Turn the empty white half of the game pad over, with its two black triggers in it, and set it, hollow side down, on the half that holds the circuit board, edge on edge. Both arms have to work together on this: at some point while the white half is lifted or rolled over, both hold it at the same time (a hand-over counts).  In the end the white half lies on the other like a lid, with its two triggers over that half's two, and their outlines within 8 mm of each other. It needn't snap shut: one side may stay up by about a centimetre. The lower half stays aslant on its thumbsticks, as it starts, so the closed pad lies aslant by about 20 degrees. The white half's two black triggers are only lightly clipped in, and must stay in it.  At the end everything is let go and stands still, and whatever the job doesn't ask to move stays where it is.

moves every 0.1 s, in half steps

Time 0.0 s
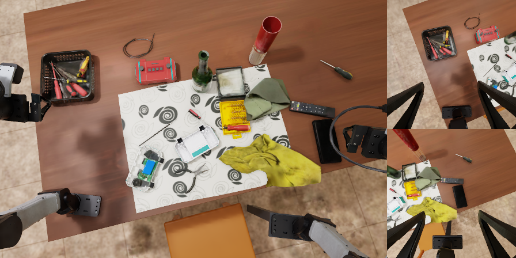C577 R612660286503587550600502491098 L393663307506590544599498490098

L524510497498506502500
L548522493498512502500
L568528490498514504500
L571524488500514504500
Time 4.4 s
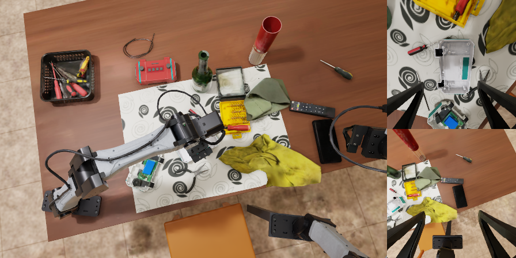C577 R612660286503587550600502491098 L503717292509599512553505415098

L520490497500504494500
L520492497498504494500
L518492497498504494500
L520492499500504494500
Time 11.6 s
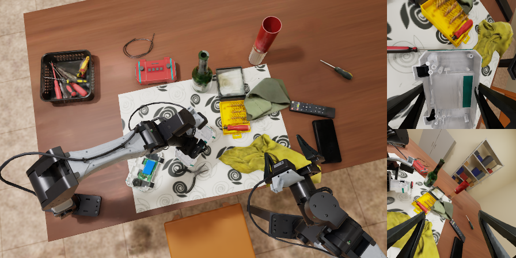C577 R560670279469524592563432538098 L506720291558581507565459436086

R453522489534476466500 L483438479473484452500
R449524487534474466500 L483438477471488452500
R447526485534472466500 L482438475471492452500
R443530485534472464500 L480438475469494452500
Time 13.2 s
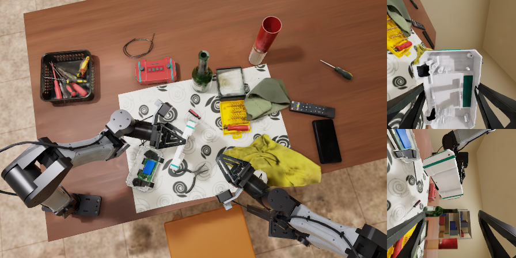C577 R520691272420500560497400496098 L497691286598499479493405470086

R426528476536462474500 L478498471482520499500
R445502483529472484500 L485504479488512505500
R447486493526478492500 L485502485494508502500
R448480501520484497500 L487500487498506500500
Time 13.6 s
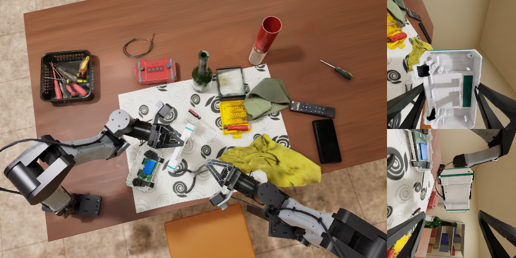C577 R512696270413503549488402484098 L496691284596499474492403476086

R446484507518486497500 L487498489
R460484504514490499500 L490498493
R466482506510494501500 L494496496
R468480508508496504500 L496492498
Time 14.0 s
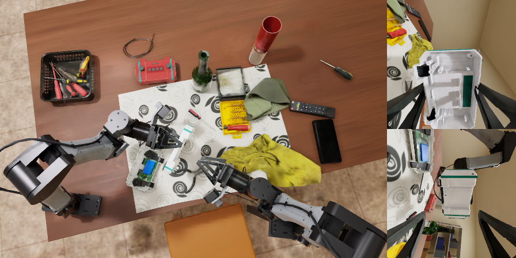C577 R507696271411503546486403480098 L495692283596499472492403478086

R468480508506496506500 L498492498
R468482508506496504500 L498492498
R470480506506496504500 L500492500
R470478506506496506500 L500492500
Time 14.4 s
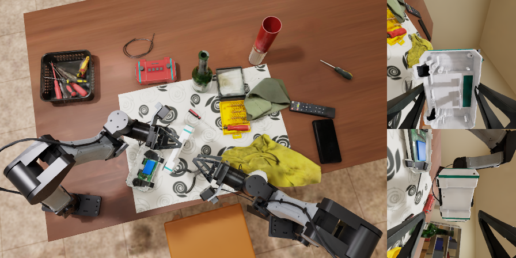C577 R505696273411503546486403479098 L495692283596499472492403478086

R472484504504496504500 L500492500
R476486503 L500492500
R482482501504498504500 L500494500
R484484499504498504500 L500496500
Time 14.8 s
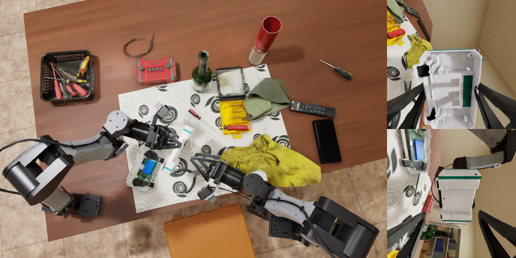C577 R503696273411502545486403478098 L494691283596498472491403477086

R486486499
R486486499
R488484501
R490488501
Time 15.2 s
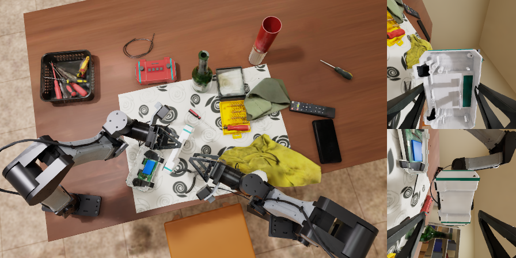C577 R502694273411501545487403477098 L494691283596498472491403477086

R494494500
R496498498
hold
hold
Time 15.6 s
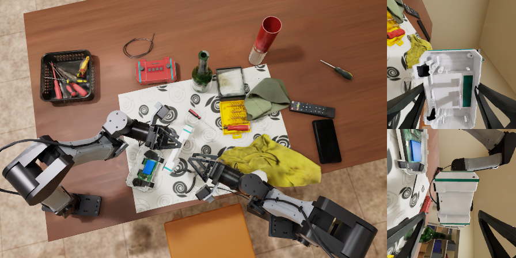C577 R501694273410501544488404477098 L494691283596498472491403477086

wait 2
R488496505
R479494509498500502500
R475494512
R479500511496502502500
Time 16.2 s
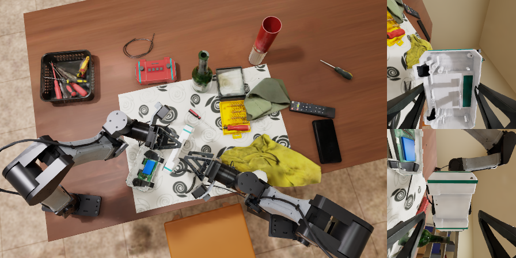C577 R498692274410499544489404475098 L494691283596498472491403477086

R483504509494502502500
R485506509494504500500
R487502511494504502500
R487500513494504502500
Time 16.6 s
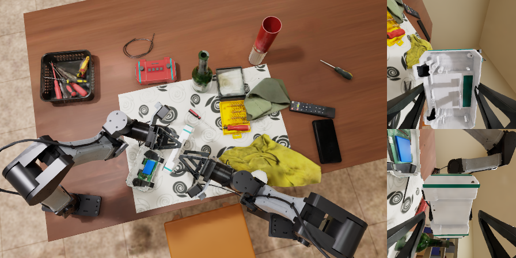C577 R494692275410498543490404475098 L494691283596498472491403477086

R491504513492506500500
R496504508492504500500
R500504506494504500500
R502506506494504500500
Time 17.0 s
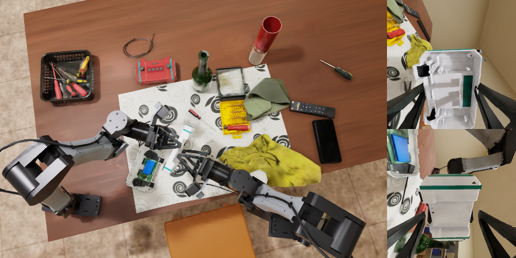C577 R493692276410498544490403476098 L494691283596498472491403477086

R502506506494504500500
R502506506494504500500
R502506506
R502504504
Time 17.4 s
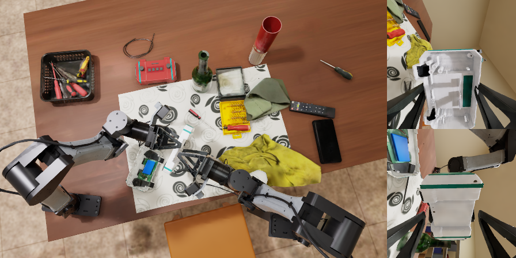C577 R493692276411499545490403478098 L494691283596498472491403477086

hold
hold
hold
R498502498 L508500496
R498500496 L511500491
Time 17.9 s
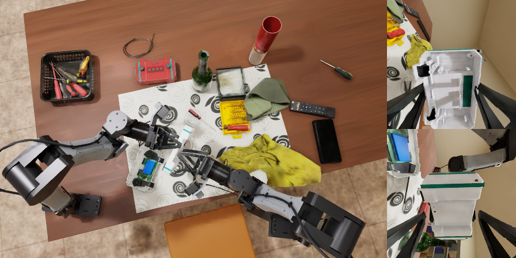C577 R493693276411499545490403479098 L494691283596498472491403477086

R498500496 L515500489
R498500496 L517500487
R498498496502498500500 L519500489500496500500
R496498494 L519500491
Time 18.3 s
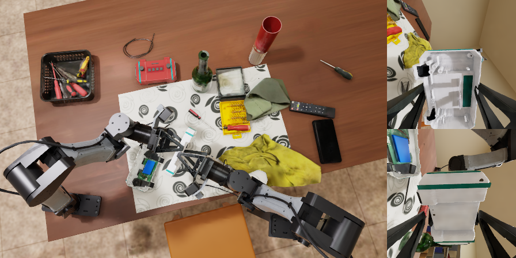C577 R493693276411499545490403479098 L496691281596498471491403476086

R496498494 L518500493
R496498494 L512502497
R498500498 L508502500
L506502500
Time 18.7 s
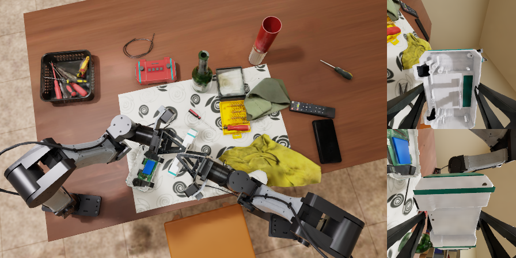C577 R493693275411499545490403479098 L498691280596498472491403476086

L506502500
L506502500
L504504500
L504502500
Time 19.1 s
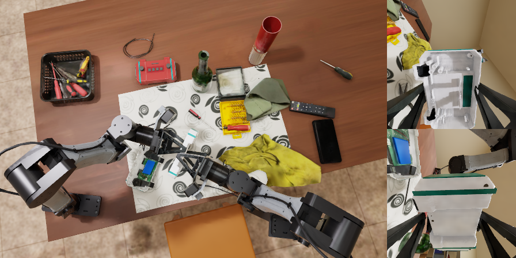C577 R492693275411499545490403479098 L498691280596498472491403476086

hold
hold
hold
hold
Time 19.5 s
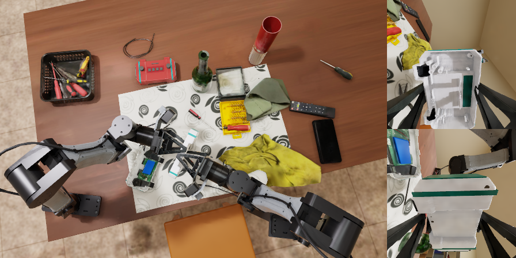C577 R492693275411500545490403479098 L498691280596498473492403476086

R500498498502500500482
R500498500502500500482
R500498500500500500490
R500500500500500500491
R500500500500500500491
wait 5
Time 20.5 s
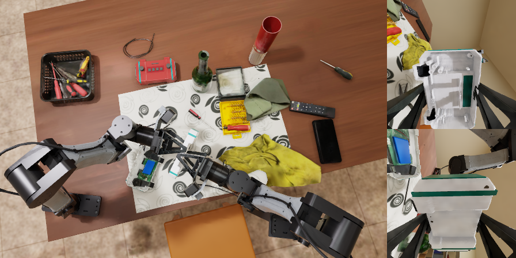C577 R492693275411499545490403478089 L498691280596498473492403476086

L500500500502500500514
L500500500502500500513
L500500500502500500508
hold
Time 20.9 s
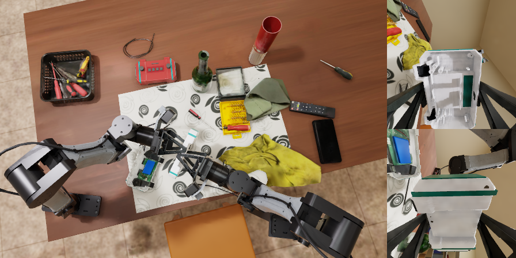C577 R492693275411499545490403478089 L498691280596498473492403476097

hold
hold
R512500493 L486500503
R523500489 L470500508
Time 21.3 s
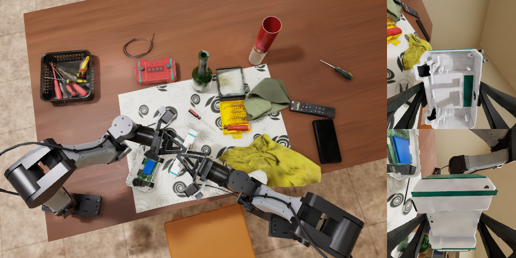C577 R493693275411499545490403478089 L498692280596499473492403476097

R521506489496500494490 L447500513
R517510489493500490490 L429498520
R486506505487498487490 L421496523496498504500
R459508517483498483490 L423498519492498508500
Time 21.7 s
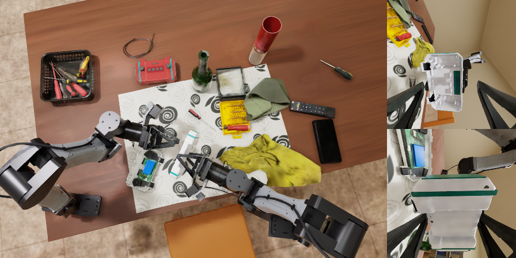C577 R492699276411512544479403484089 L488692285597500477495403477097

R449490521487498489490 L437498512492500508500
R439486522485500489490 L433498512493496510500
R433512522479500481490 L425500515489490515500
R439516522481500481490 L429496514493488510500
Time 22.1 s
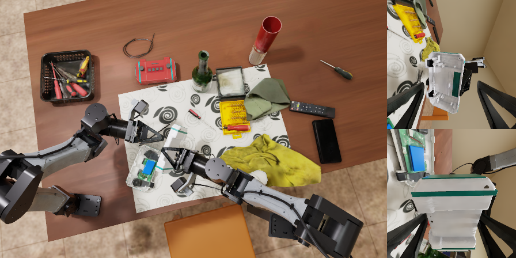C577 R482700279413527541467406493089 L477692289598507484505401487097

R441512524481502483490 L426490506494488508500
R441512522479504479490 L420500499487486513500
R447510517481504483490 L424500495489488511500
R453508513483504483490 L425494487494488506500
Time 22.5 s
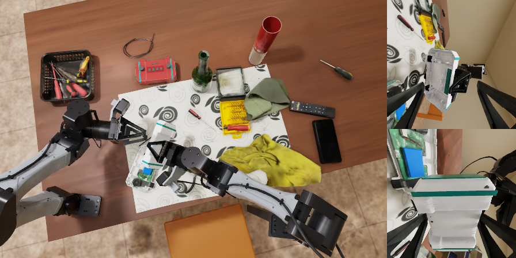C577 R472703282418544537454411502089 L465691290599515493515401498097

R457514513481504479490 L424498475490488507500
R461514510483506481490 L430500472488488505500
R464514508483506481490 L434498464490488501500
R470518504481506477490 L435502456484486501500
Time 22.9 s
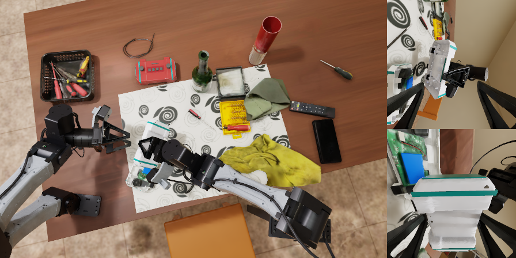C577 R467707283427560533440421511089 L453692285598521502521403512097

R472514504483506479490 L441502453484488501500
R476514499485506481490 L449498447486488497500
R482518495483506477490 L452500441486486495500
R486518495485506479490 L458500442486488495500
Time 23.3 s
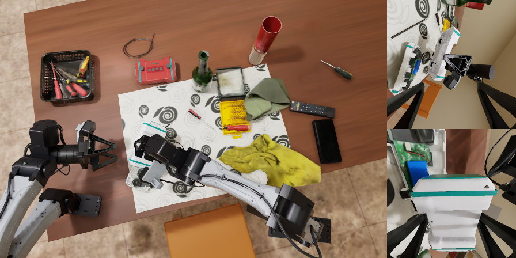C577 R464710282438573527429432519089 L443693275596525509522406528097

R490520493485506477490 L466498440485486491500
R497522488484506475490 L474496441487484489500
R497520488487506479490 L481494445489486489500
R501518486487506481490 L487494453487488489500
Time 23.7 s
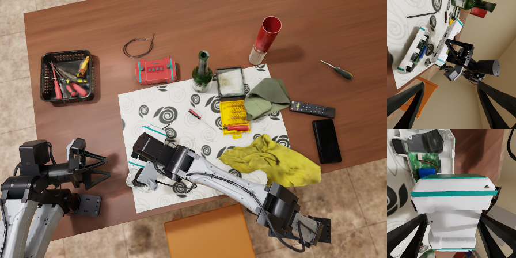C577 R464713279450584521420446525089 L438694264595526516517410540097

R507518486489506479490 L492496462489490489500
R509516487489506481490 L496492470495490488500
R507514490491506485490 L497492476497492488500
R506512494493506490490 L499492484497494488500
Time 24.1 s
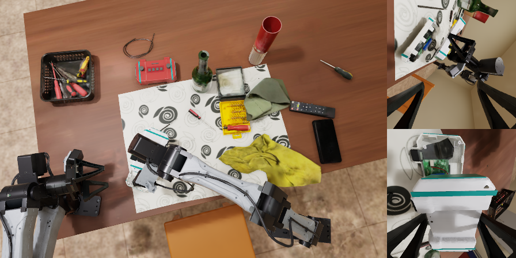C577 R465714277460590516414457528089 L437694258595526520514413547097

R508512494495506490490 L500492498503498490500
R511514491493506488490 L500490504505498490500
R511514489493506486490 L500490504501498490500
R511516489493504488490 L502492502497498490500
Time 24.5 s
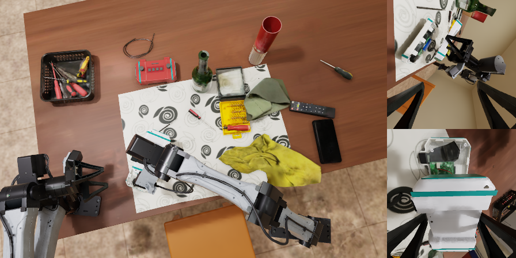C577 R467715275465593514412463530089 L437694257595525521513411544097

R511516489493504488490 L502492502497498490500
R509514491493504490490 L502494502493498490500
R504512496496504494490 L500494502496498492500
R502510498498504496490 L500496502
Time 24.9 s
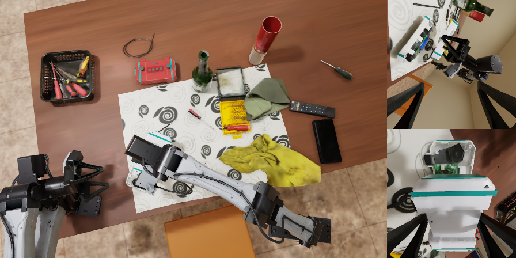C577 R468716274469594513411466531089 L437693258595521522510411545097

R504510498498504496490
R504510498
R504510498
R502506500
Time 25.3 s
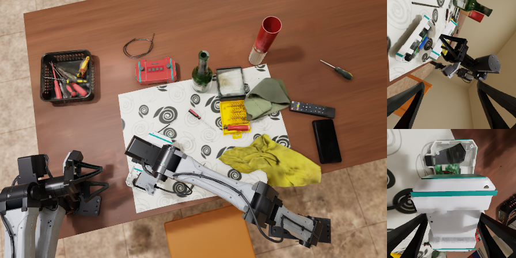C577 R468717274470595512411468532089 L437693258595520522509411545097

hold
hold
hold
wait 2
R489504479
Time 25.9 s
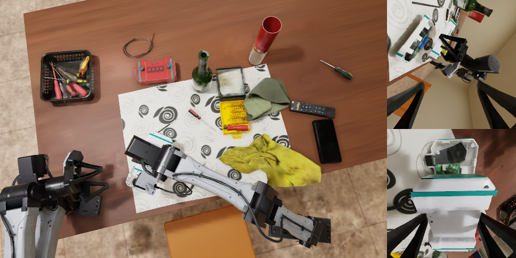C577 R468717274471595512411468533089 L437693258595520522509411546097

R477510459
R480510461498500502490
R480512463
R482510471
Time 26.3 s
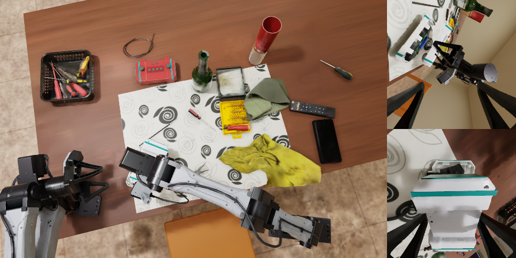C577 R465718267470595512411468532089 L437693258595520522509411546097

R486514475
R487516477498502502490
R487520487
R494524496
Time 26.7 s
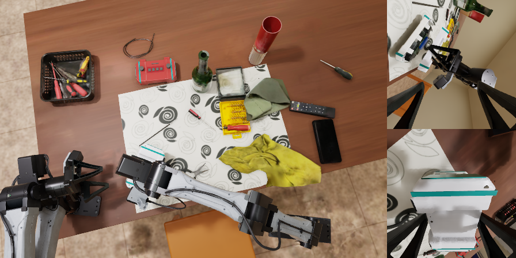C577 R462718264468594512412465532089 L437693258595520522509411546097

R500530500
R502538500
R502542498
R502540498
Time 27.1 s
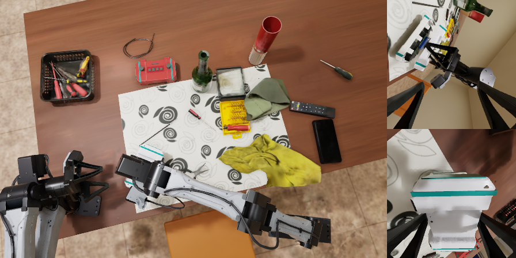C577 R460721264467594512412465533089 L437693258595520522509411546097

R504532498
R506526498
R506522498
R506520498
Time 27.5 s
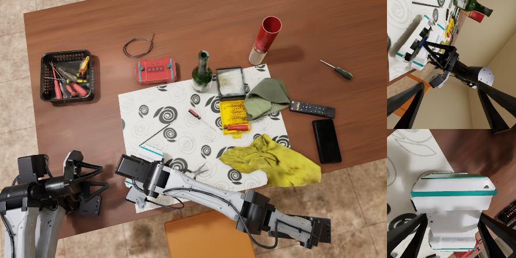C577 R460722264468594512412465533089 L437693258595520522509411546097

R506520498
R506520498
R506518498
R506512498
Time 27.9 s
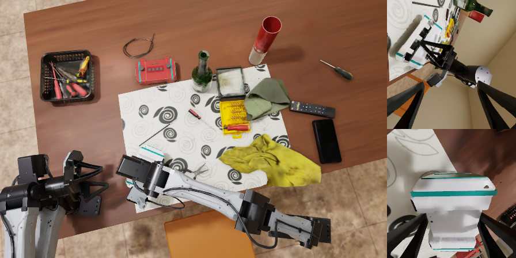C577 R461724264469594512412467533089 L437693258595520522509411546097

R502504500
hold
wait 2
R498502502
R498508502
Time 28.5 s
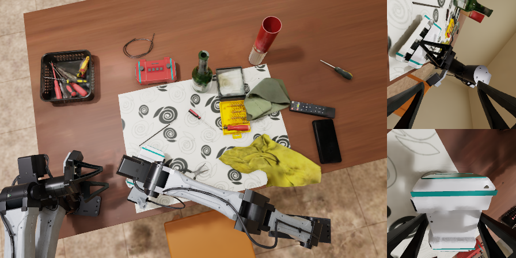C577 R461725264469594511412467533089 L437693258595521522509411546097

R496514504
R500516502
R502514502
R502510502
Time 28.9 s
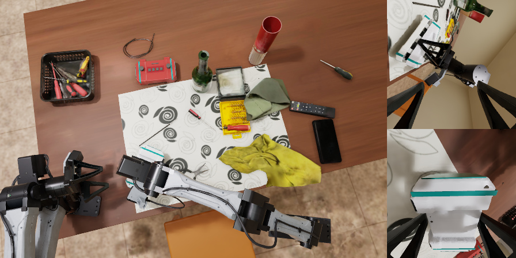C577 R460726264469594512412467533089 L437693258595521522509411546097

R502506502
R502506502
R502504502
R502504502
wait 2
R500508502
R498512504
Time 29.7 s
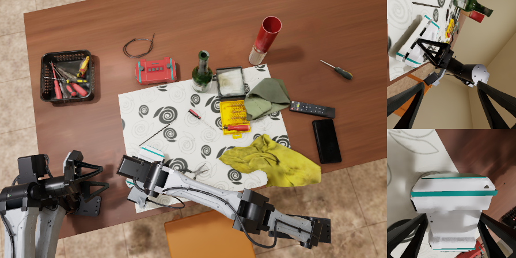C577 R460726264469594512412467533089 L437693258595521522509411546097

R498514504
R500510502
R502506502
R502504502
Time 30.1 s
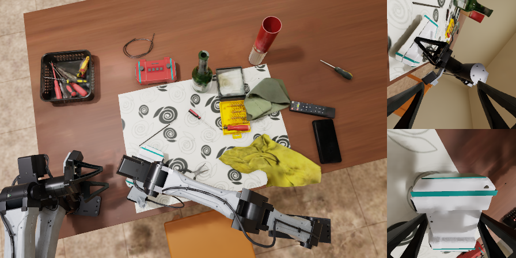C577 R460728264469594512412466533089 L437693258595521522509411546097

R502504502
R502504502
R502504500
R502504500
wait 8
R502502500500500498514
R500502500500500498510
R500502500500500500507
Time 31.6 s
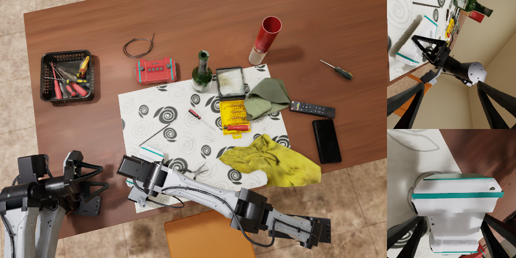C577 R460730264470595512411468533097 L437693258595521522509411546097

R496490502
R496484500
R496484500
R496484502
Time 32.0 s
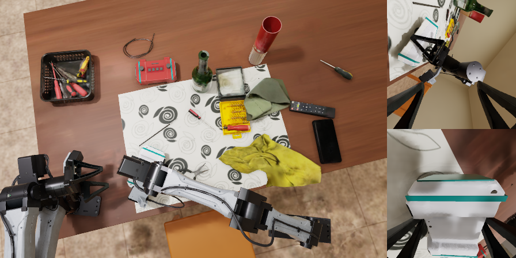C577 R461730264471595511411468533097 L437693258595521522509411546097

R496484502
R498486500
R498486500
R498486500
R496482502
R496482502
R496482502
R496484500
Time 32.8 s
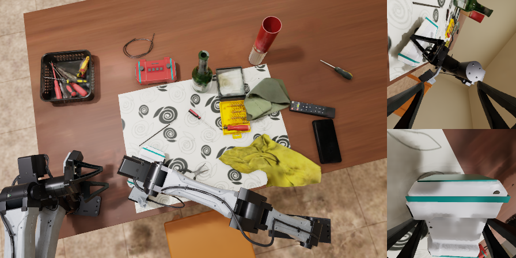C577 R461730264471595511411468533097 L437693258595521522509411546097

R496486500
R498490500
hold
hold
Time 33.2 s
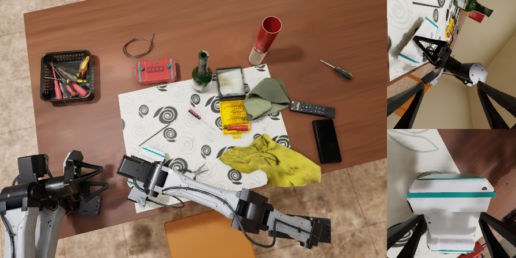C577 R460728264469594512412467533097 L437693258595521522509411546097

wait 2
R506496498500500498500
R512490495500500496500
R512470497500500498500
R510452497500500502500
R504426500503500510500
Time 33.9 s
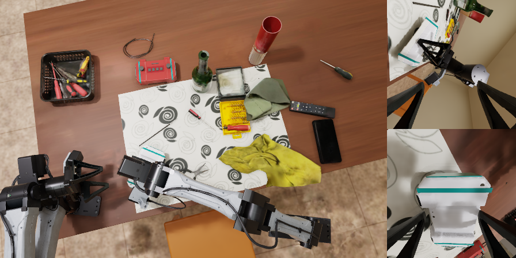C577 R462725263470595512411467533097 L437693258595521522509411546097

R500404500505500516500
R502386498507500520500
R504382498507500520500
R506434498503500510500
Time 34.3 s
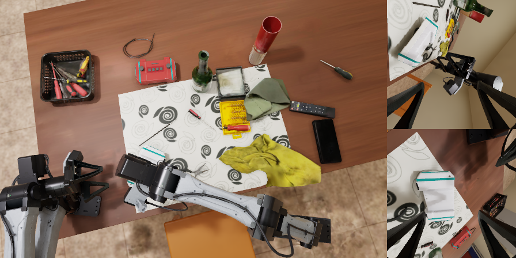C577 R461705264458589516416455531097 L437693258595521522509411546097

R506486500
R502522500498500494500
R502534498497498490500
R502536498497498490500
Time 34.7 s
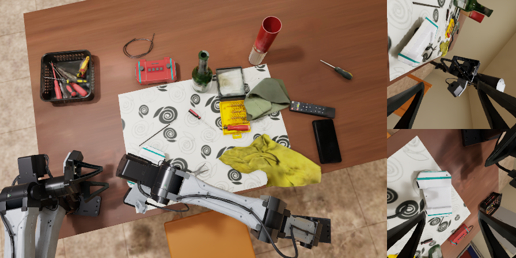C577 R461703264457589516417454531097 L437693258595521522509411546097

R500534500498500492500
R498532500498500494500
R498534500498500494500
R498534500498500492500
R500534500498500492500
R498532500498500494500
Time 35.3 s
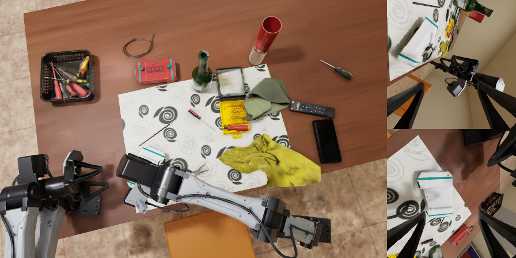C577 R461704264458589516416455531097 L437693258595521522509412546097

R498526500
R500516500
R500508500
hold
